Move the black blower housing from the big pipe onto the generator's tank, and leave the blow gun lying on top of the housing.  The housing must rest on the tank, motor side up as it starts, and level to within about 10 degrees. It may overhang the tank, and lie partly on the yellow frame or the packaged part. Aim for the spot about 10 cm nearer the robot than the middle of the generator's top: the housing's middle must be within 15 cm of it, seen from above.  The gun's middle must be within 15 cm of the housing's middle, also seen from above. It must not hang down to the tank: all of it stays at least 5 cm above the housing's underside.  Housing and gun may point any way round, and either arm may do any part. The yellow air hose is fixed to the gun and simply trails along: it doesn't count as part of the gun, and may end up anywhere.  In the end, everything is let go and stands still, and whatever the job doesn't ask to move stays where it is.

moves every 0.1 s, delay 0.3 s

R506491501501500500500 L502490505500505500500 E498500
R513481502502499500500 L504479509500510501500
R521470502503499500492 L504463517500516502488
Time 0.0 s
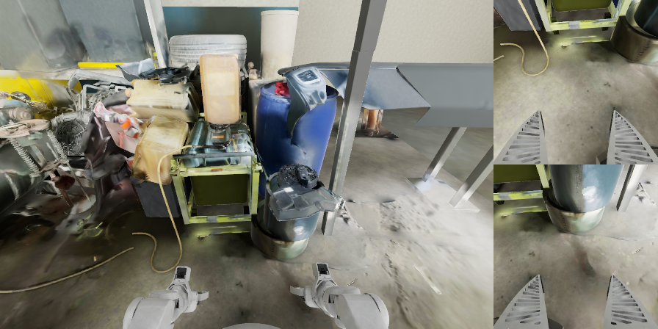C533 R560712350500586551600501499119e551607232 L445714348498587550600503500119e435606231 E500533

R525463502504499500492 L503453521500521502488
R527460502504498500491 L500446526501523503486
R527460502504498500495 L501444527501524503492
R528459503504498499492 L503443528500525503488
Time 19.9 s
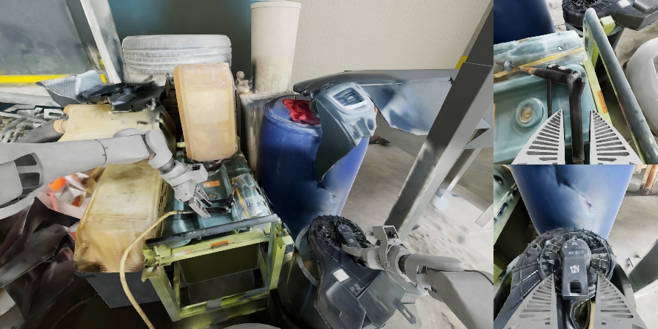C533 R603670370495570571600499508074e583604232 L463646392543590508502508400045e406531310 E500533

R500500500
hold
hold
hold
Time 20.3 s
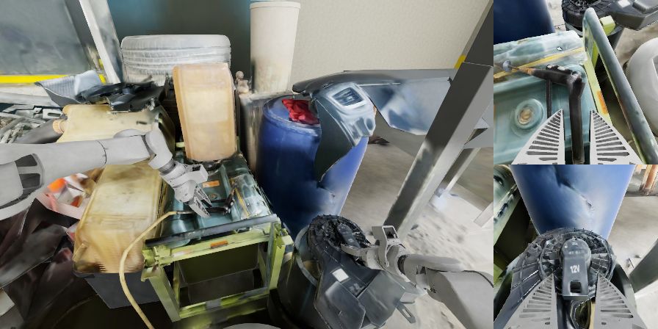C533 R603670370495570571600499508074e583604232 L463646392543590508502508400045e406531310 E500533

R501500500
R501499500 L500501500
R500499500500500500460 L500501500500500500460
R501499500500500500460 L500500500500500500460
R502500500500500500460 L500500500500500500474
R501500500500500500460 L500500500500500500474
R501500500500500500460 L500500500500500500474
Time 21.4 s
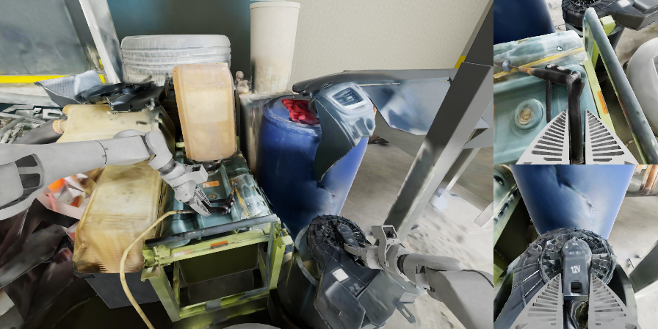C533 R602670371495570571600499508048e583604232 L463646392543590508502508400027e405531310 E500533

R501454496 L493449500
R500460497 L492454502
R500469498 L493464501
R498481500 L497479501
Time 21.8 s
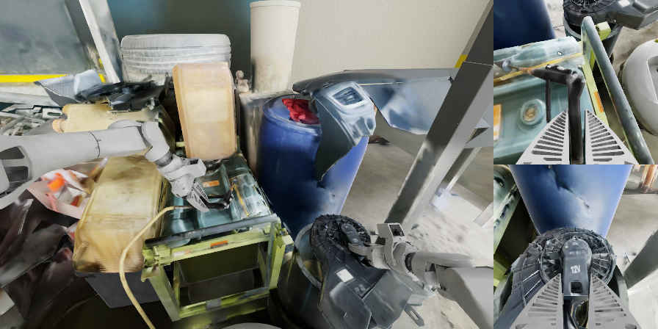C533 R604660366495571570600500507048e584603230 L461635390543590507502507400027e402526308 E500533

R498488503 L501489501
R499492504 L502494500
R499492504 L502495500
R499492504 L502495501
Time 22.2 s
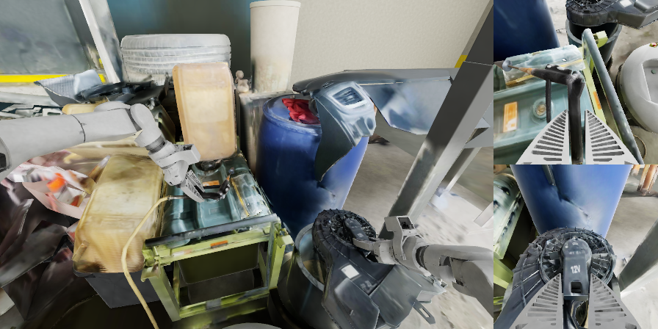C533 R604655364495571570600499508048e586603230 L459627391543590508502508400027e400522306 E500533

R499492504 L502495501
R499492504 L502495500
R499491505 L502495501
R499493504 L502495501
R500495503 L502495501
R500495503 L502495501
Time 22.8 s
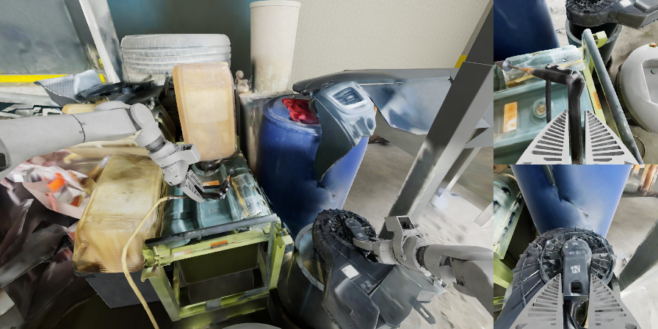C533 R604654365495571570600499508048e586603229 L459627390543590508502508400027e400522305 E500533

R500495503 L502495501
R500495503 L502495501
R500495503 L502495501
R500496503 L501497500
R500497502 L501498500
R500498502
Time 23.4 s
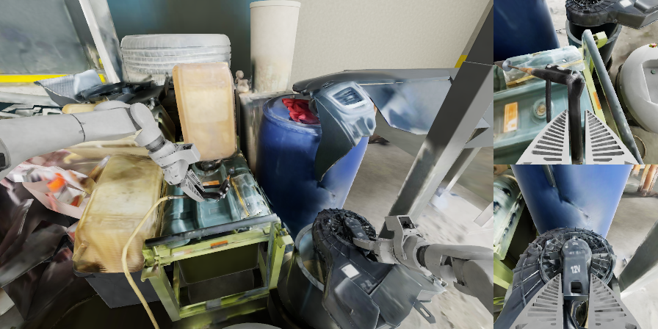C533 R604654365495571570600499508048e586603230 L459626391543590508502508400027e400522305 E500533

R500498502
R500498501
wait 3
R501488501500496500490 L491493499
R502478502500491500490 L482486498
R506466502499485499490 L470478498
R509459502499482499490 L462473498
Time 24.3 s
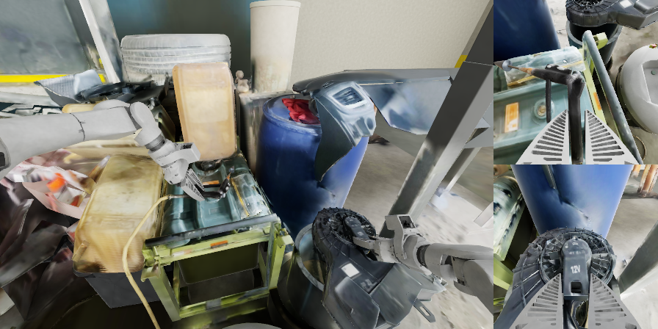C533 R604651365493570571599500510048e590601230 L458625390543590507502507400027e399521304 E500533

R511453504500480498490 L457471500
R510454503500480498490 L457471500
R502454502500480498490 L457472499e494483490
R497453504500480499490 L458473499e498477492
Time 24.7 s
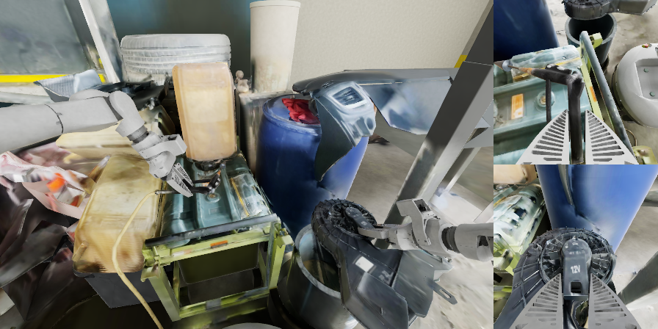C533 R604637366477570568595501531048e604593234 L448617388544590507502507400027e396518301 E500533

R477456508500482499490 L468473501
R462461512500485499490 L476475504
R445475511500491500490 L487486502
R441485513501497499490 L495490504
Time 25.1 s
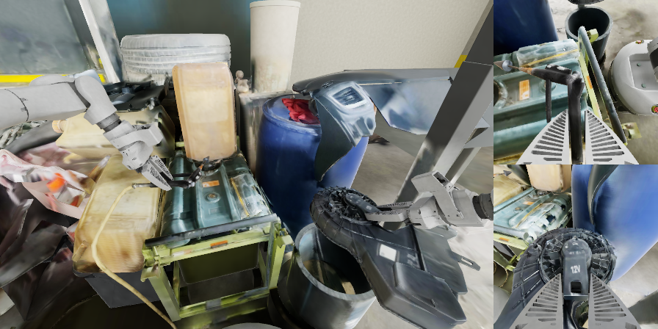C533 R600617368458571557580500560048e619578243 L431606387543590507502507400027e394511298 E500533

R438493513e492506524 L500497502e505492502
R436493513e488509529 Le506491503
R439493513 L499495504
R438491515 L499496503
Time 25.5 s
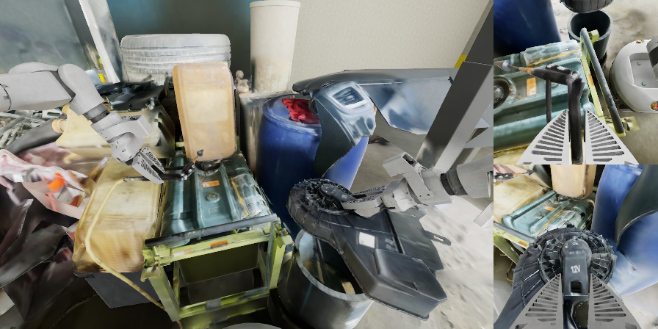C533 R574612371452571552574500567048e619577254 L428604386543590506502506400027e394507297 E500533

R436490518 L498500501
R435489521
R440490526 Le505493502
R446490533 Le506492503
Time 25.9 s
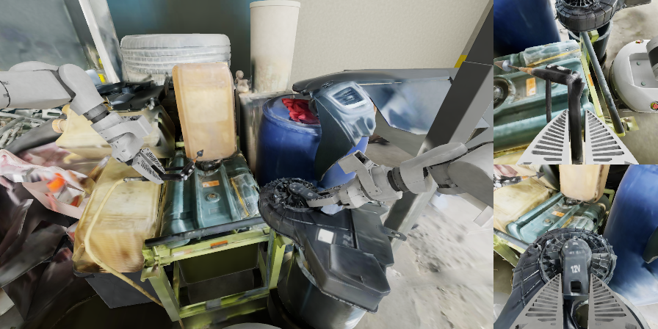C533 R547613375453572551574501567048e611581268 L428603387543590507502507400027e396505298 E500533

R447488539503502500490 L499494504
R445488541 L500496503
R445490544e459488544
R445491545e460481542
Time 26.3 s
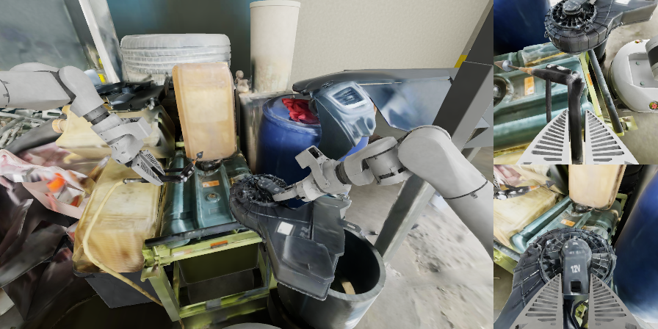C533 R525613383453572552574500567048e602581283 L428603387543590507502507400027e397503298 E500533

R450488552 Le505494502
R453488556 Le506493503
R452489554 L500494504
R450489553e455461533 L500495504
